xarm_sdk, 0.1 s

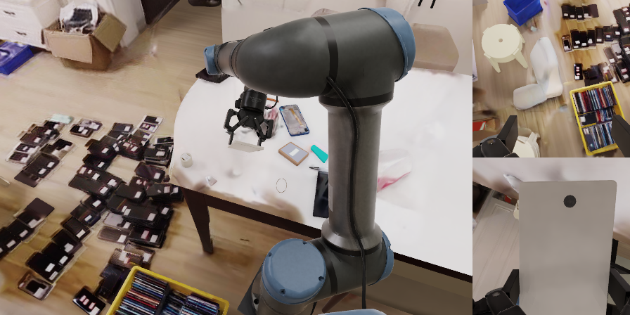R 279 -518 124, -24 80 -54, -84 -45 -29, 82. L 370 282 425, 47 0 -88, -3 -100 -2, 87. Camera -10 -6 818, 33 -53 -78, -85 -52 -1
right.set_servo_cartesian([279.3, -518.4, 124.3, -151.5, 51.9, -38.7])
right.set_gripper_position(799)
left.set_servo_cartesian([370.1, 281.7, 425.5, -178.9, -27.9, -2.1])
left.set_gripper_position(845)

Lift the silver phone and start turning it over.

right.set_servo_cartesian([287.5, -519.9, 147.1, -140.7, 56.3, -31.8])
right.set_gripper_position(406)
